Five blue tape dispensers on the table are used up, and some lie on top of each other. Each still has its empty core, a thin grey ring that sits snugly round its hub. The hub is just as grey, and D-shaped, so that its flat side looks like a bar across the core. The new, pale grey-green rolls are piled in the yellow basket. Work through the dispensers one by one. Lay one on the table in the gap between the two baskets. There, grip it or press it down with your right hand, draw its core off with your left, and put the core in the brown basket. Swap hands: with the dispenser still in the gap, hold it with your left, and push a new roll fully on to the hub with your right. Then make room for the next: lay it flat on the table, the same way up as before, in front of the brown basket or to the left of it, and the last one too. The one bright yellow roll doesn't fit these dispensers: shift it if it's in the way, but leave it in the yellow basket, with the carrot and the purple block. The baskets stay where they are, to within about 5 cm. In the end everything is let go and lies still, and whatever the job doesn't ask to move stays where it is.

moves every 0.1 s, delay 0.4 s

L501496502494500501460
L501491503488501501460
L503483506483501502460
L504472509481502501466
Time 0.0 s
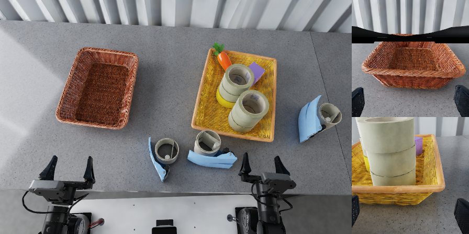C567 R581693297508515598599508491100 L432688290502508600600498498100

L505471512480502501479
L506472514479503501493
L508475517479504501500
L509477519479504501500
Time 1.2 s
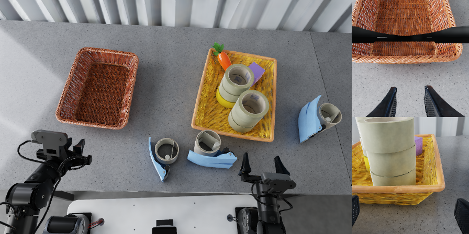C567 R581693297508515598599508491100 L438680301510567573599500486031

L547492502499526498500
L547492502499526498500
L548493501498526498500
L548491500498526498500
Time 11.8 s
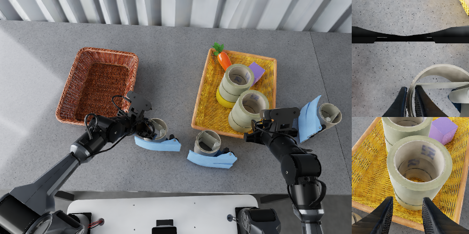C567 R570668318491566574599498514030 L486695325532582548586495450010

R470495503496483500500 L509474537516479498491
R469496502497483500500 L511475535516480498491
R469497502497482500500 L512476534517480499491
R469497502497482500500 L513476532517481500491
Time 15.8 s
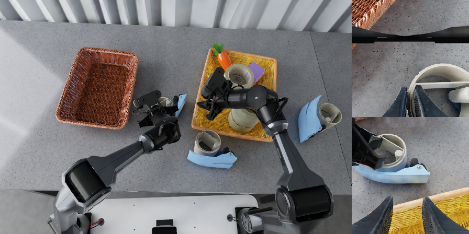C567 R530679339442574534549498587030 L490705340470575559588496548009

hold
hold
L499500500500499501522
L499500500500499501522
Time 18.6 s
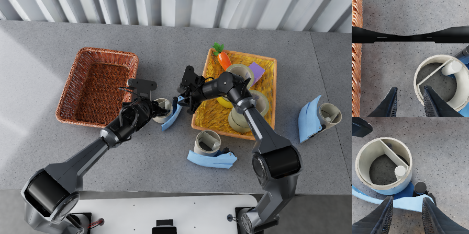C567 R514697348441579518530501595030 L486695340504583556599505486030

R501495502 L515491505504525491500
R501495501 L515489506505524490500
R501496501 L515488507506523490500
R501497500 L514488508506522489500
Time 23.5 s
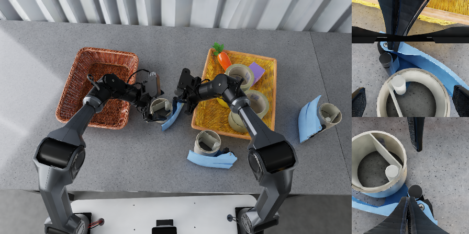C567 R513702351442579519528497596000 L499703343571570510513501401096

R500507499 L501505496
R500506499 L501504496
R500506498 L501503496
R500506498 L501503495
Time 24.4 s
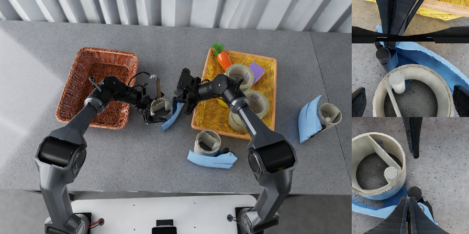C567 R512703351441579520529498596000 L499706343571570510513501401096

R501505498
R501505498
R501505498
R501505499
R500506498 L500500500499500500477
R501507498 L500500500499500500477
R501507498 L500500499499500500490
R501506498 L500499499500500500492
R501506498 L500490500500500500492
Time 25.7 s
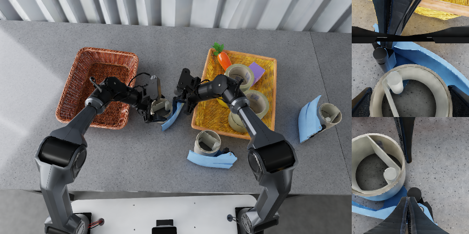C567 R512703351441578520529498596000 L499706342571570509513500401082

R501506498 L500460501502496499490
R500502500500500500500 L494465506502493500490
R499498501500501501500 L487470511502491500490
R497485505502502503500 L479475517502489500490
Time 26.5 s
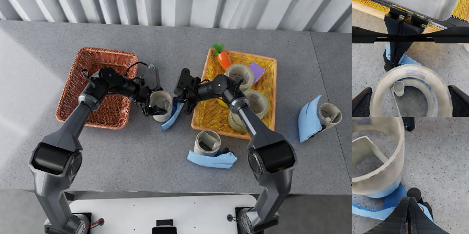C567 R512703351441578520529498596000 L497690343570570513522497402082

R525437502505512503500 L467482528504488500490
R532439501506512503500 L466483529504488500490
R536443502506513503500 L466484529504488500490
R538446502506513503500 L466488530503487500490
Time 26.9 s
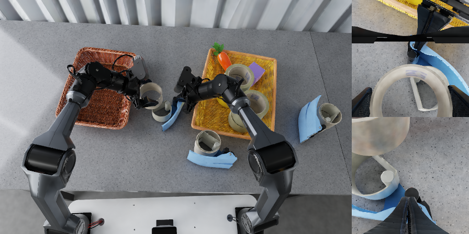C567 R513699351442578522537501593000 L487687350568570522534496406082

R538449502506513503500 L466490531503487500490
R539451502506512503500 L466492531503487500490
R540452502507512503500 L465492532503487500490
R541453503507513503500 L465493532504487500490
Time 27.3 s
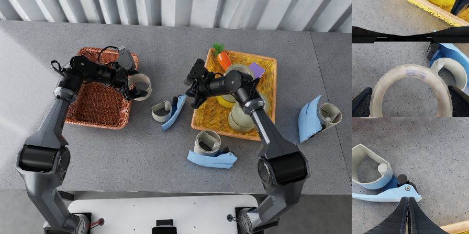C567 R523688352445578530548501587000 L477683357565570530544497410082

R542453504508513503500 L466493533504487500490
R543455505508513503500 L466494534504486500490
R543457505509513503500 L466495535505485500490
R544459506509513503500 L468499535505485500490
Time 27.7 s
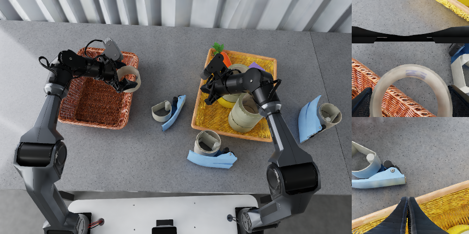C567 R534681352448578535558502582000 L468683363561570536554496416082

R544460506509513503500 L469502537506484501490
R544463507509513503500 L477508533506484501490
R543464508510513503500 L484512528506486502490
R541467509510512503500 L492514522506490502490
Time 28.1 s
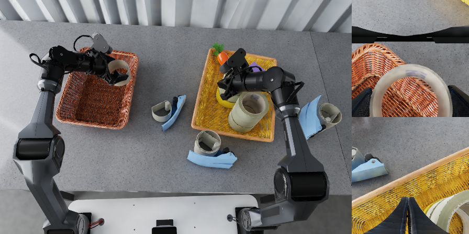C567 R548675353452577543568502573000 L459684371557571542563495423082

R538469509510511503500 L497515516505493502490
R530470508510508502500 L499510513506495502490
R525472508510507502500 L499506512506497501490
R521474508510506501500 L499501512507497501490
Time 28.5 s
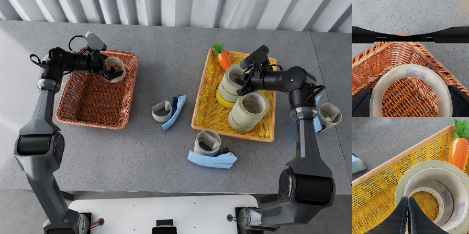C567 R563672356458575551578502562000 L453692378550571549573495432082

R519476508510506501500 L498499512507497501490
R517477509510506501500 L498498511507497502490
R515478508509505501500 L498497511507498502490
R514479507508505501500 L497496510507498502490
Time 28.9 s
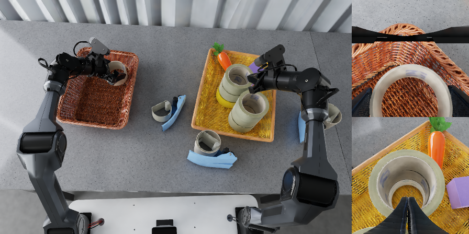C567 R572671357460573555582502557000 L454698378550572549574494434082

R511480506507504501500 L497495510506498502490
R511481507508504501500 L497497509506497502490
R512481507508504501500 L498498509506497502490
R511481507508504501500 L498497509506498502490
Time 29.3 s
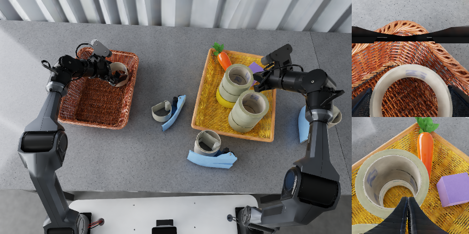C567 R576670359461571559584501554000 L454701379549571550575495434082

R508481506507503500500 L499494508505499502490
R506480505507503500500 L498493508505499502490
R505480505507503500500 L498492508505498502490
R505480505507502500500 L498491508506498502490
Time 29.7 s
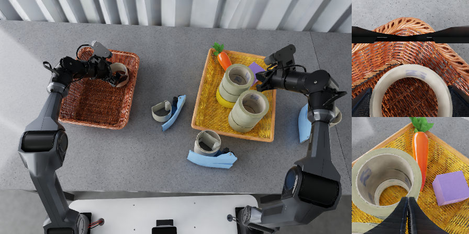C567 R578670359462570560585502552000 L454702380549571551575495434082

R505480504506502500500 L498491508506498502490
R504481503506502500500 L497491506505499501490
R502484502505502500500 L497492504504499501490
R501488501504501500500 L497494503
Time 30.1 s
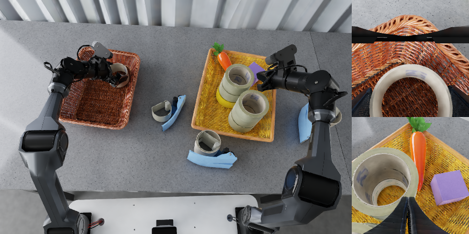C567 R579670360462570561586501551000 L455703380549571551575495434082

R500492500 L497494502
R500496500 L498496501
L499498500
hold
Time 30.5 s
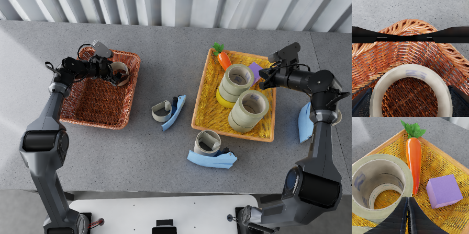C567 R579667361463567564587500550000 L455702381547570553575499434082

hold
hold
R498502504498500499534 L499500500500500500514
R495503508497500499534 L499500500500500500513
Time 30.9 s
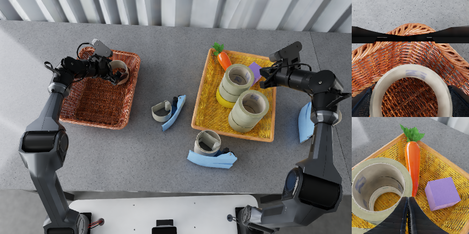C567 R579666361463566565587499550000 L454701381547570554576500435082

R493508513495500498523 L499490500500500500508
R489515515492499497500 L499482500
R488519516490499497500 L501476498
R488519516490500497500 L502474496
R490520514491500497500 L508482485499503499500
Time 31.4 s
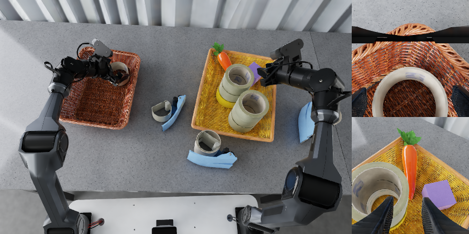C567 R579664363465566566587498549033 L454701382547569554576500435094

R492520512492500497500 L513491474499504499500
R495522507494500497500 L519499466498506499500
R496522504495500497500 L523505463499506500500
R498522502497500498500 L524506463500506499500
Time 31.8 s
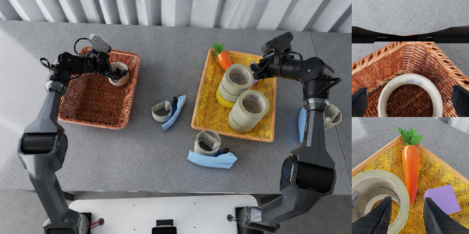C567 R575668369466572561587499550033 L455693381547569555576500435094

R500524501497500498500 L524507463500505499500
R501524500 L523507463500505499500
R500522500 L523508463499505499500
R500516499 L523509463499505499500
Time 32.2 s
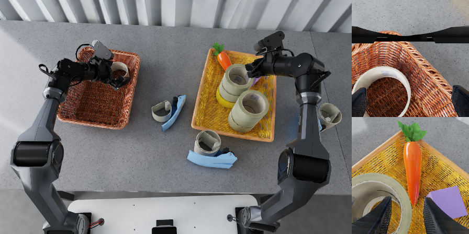C567 R574673371467575558587499550033 L461692369551569552572498431094

R499511499 L523510462499505499500
R499507499 L523511462498505499500
R499506499 L523511462498505499500
R499507499 L523512462498505499500
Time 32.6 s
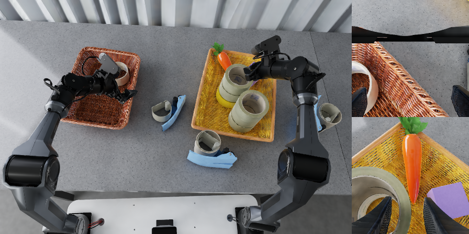C567 R574678371468576557587499550033 L467692356554567550569499428094

R499507499 L523513461498504498500
R499506499 L523514461497504498500
R499505499 L523515461497505499500
R500503499 L522515462497505499500
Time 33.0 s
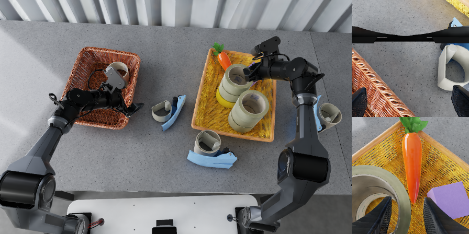C567 R574678371468576557587499550033 L474692344557566550566499425094

R501502499 L520515465497505499500
L516515472496504500500
L514515477496504500500
L512516480496504500500
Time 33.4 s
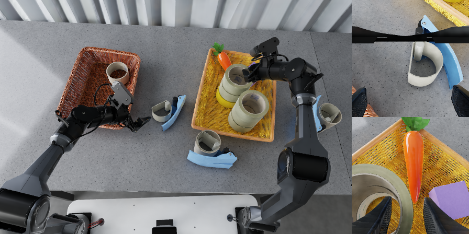C567 R574679371468576556587499550033 L480692333560563549564499423094

L511516482496504500500
L510516484496504501500
L510515486495504501500
L509516487495503501500
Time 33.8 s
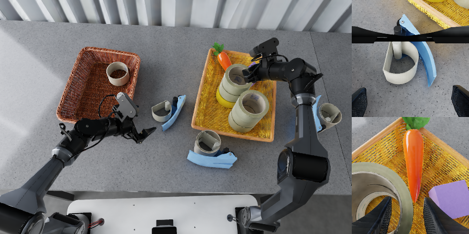C567 R574680371468577556587499550033 L485692324562561549563498422094

L508516489495503501500
L508516489495503501500
L508516489495504502500
L508516490495504502500
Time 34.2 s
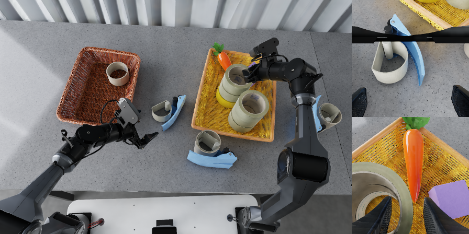C567 R574680371468577556587499550033 L487692321563560549562499422094

L507516492495504502500
L505516494495504502500
L505516495495504502500
L505516495495504502500
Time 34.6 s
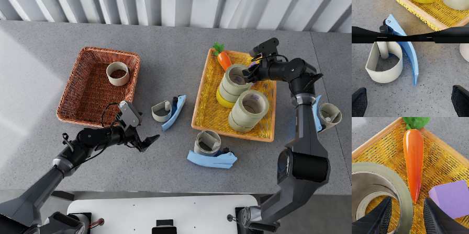C567 R574680371468577556587499550033 L488692319563560549562499422094

L505516495495503502500
L504515496495503502500
L503511496496503502500
L502507497498502501500
L502502498
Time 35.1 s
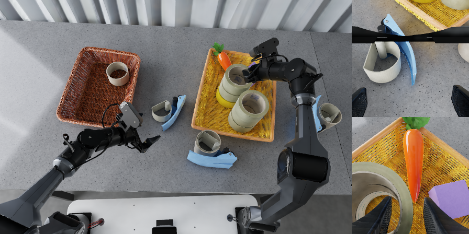C567 R574680371468577556587499550033 L488693318563560549562498422094

hold
hold
hold
hold
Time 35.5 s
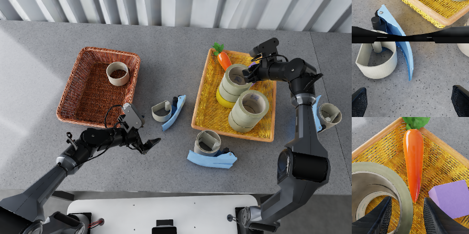C567 R574680371468577556587499550033 L489696318563563545560497420094

R500500500501500500474 L500500500500500500460
R500500500501500500474 L500500500500500500460
R500499501501500500488 L500500500500500500460
R500498501500500500494 L500499500500500500461
R500498501500501500494 L500500500500500500474
R500498501501501500494 L500500500500500500491
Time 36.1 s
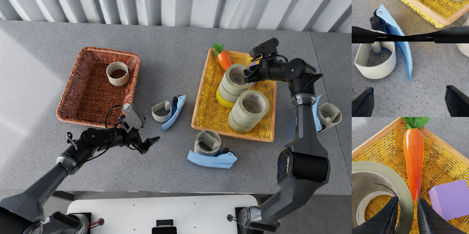C567 R574680371468577556586499550014 L489696318563563545560497420059

hold
hold
hold
L503501502
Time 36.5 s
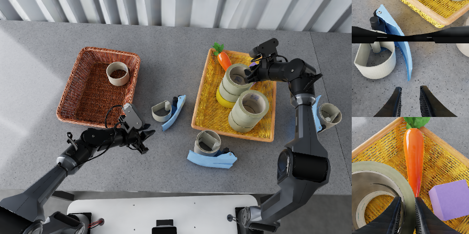C567 R574680371469577556586499550014 L489696317563563545560497420021

L506502503
R498490501502500501490 L509503505
R497481503503501502490 L510501509
R489477503503500502490 L510501511
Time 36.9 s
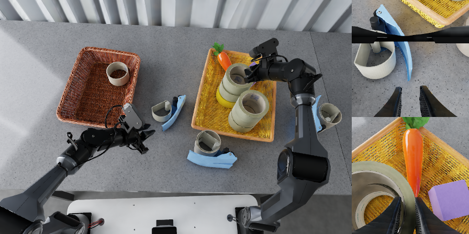C567 R574680371469577556587499550014 L489696317563563545560497420021

R480475502503500502490 L509501512502498499500
R467481499502497502490 L509501512502498499500
R460484497501495501490 L510500511503498500500
R457486496500493500490 L510500511503498500500
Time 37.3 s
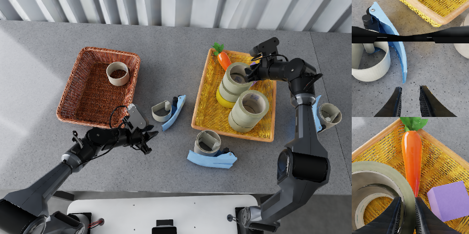C567 R573678372469575558587498549014 L493699318564564543559495420021

R456487495500492500490 L510500511503498500500
R457490494500491500490 L508501510503498500500
R458494494500491500490 L508501510
R458498494500491500490 L507501509
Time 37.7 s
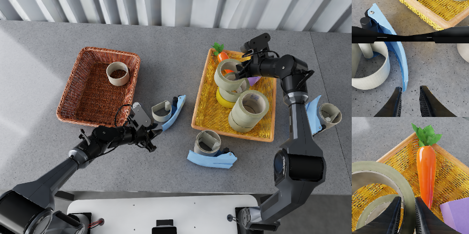C567 R561675371466575556585499553014 L496701320563564543560494420021

R458500494500490500490 L506501508
R458503494500490499490 L505502507
R459505495500490499490 L505502507
R459506495501489500490 L505502506
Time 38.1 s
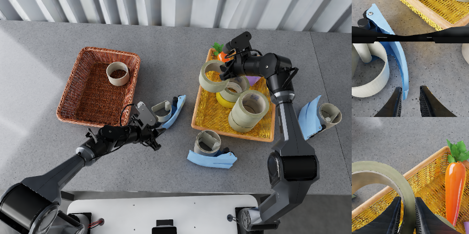C567 R548673369461575553580499560014 L499703322563564544561494421021

R460507496501489500490 L505502506
R460508496502489500490 L505502505
R459510496502489501490 L505501504
R459511495502488501490 L504498503503501499500
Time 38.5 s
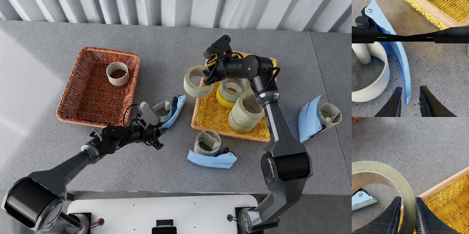C567 R532676365455577545571500571014 L500707324562564545562495422021

R460514493501488501490 L503495502502502499500
R462515491500489501490 L502493501502502499500
R467514491500490501490 L502492500
R474510493501492501490 L502492500502502499500
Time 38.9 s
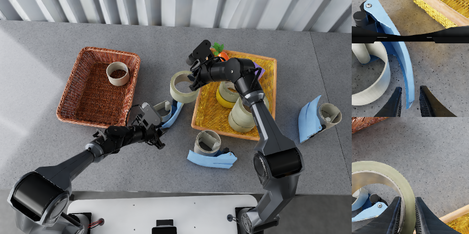C567 R519681363450577540561498579014 L501710325561565546563496422021

R479507494501494501490 L502492500502502499500
R483505494501495501490 L502492500
R485504494500496502490 L502493499
R488503495500497502490 L502494499
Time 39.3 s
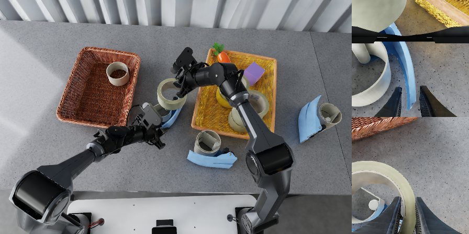C567 R508687359446577533551499586014 L501710325561565546563496422021

R490502496500497502490 L501496499
R491502496 L501498499
R492500497
R492500496
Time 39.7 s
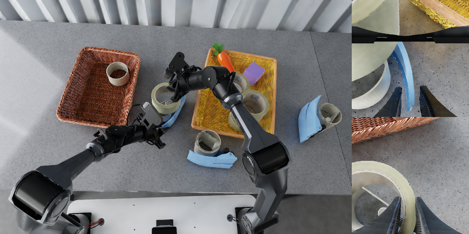C567 R504689357445577531547498588014 L502709325562564546561497421021

R492500496
R493499497
R495497498
R497496499
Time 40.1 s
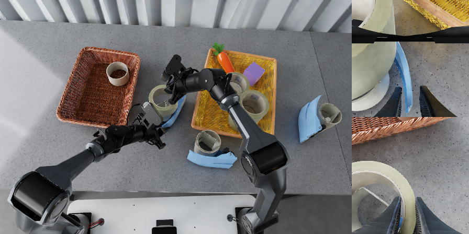C567 R502691356444577530546498589014 L502708325562564546561497421021

R498496499
R498496499
R499497499
R499497499
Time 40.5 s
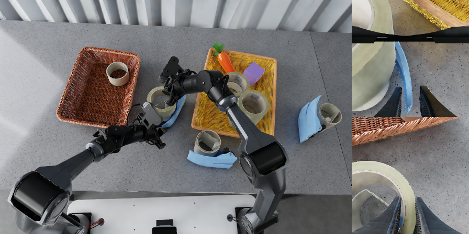C567 R500692355444577530545498589014 L502708325562563546561497421021

R500498500
R500498500
R500498500
R500498500
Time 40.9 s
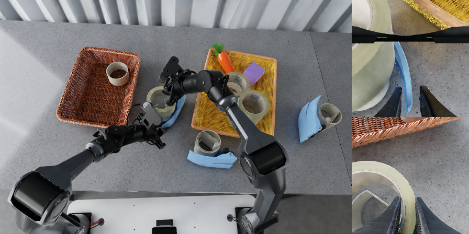C567 R500691355443577530546499589014 L502708325562563546561497421021

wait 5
L499500500500500500479
L499500500500500500479
L500500500500500500494
hold
L500500500500500500495
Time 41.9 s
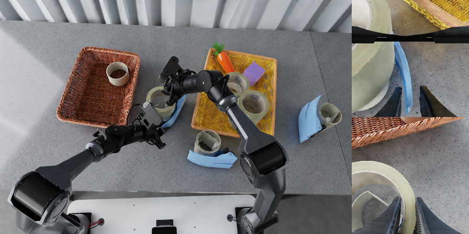C567 R500691355443576530546499589014 L502708325562563546561496421006

L500500500500500500495
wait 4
R501501496500499499490
R502503492
R502505493
R501508495
R500509498
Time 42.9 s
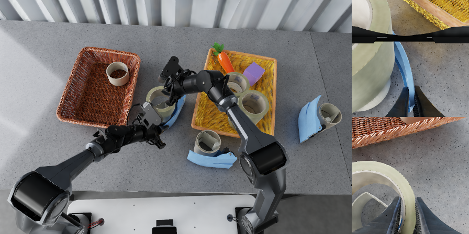C567 R500691355443576530546499589014 L502708325562563546561496421005

R500509499
R500509499
R500509499
R500510499
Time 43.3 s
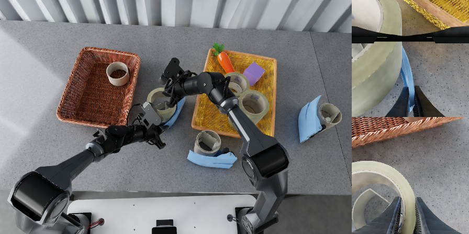C567 R501691353443577530545499589014 L502708325562563546561496421005

R500511499
R500513499
R500515499
R500517500
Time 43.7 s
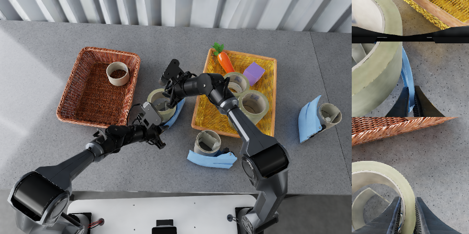C567 R501692353443576530545499589014 L502708325562563546561496421005

R501517501
R501517501
R501518502
R501517501
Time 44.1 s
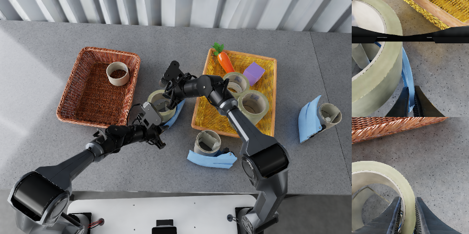C567 R501695353443576530545499589014 L502708325562563546561496421005

R501519501
R501519501
R501518501
R501515500
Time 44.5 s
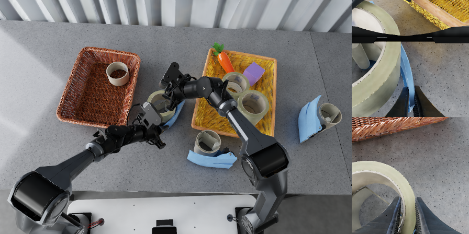C567 R500696353442575531545498589014 L502708325562563546561496421005

R502513500
R502512500
R502512500
R502512500
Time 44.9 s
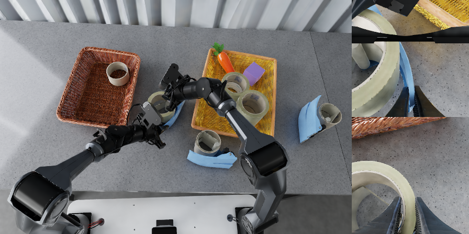C567 R500698354442576531544498590014 L502708325562563546561496421005

R502510500
R502506500
R501502500
hold
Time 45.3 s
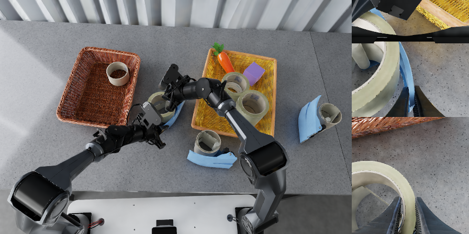C567 R500700354442576530544498590014 L502708325562563546561496421005

hold
hold
R500500499500500500514
R500500499500500500506
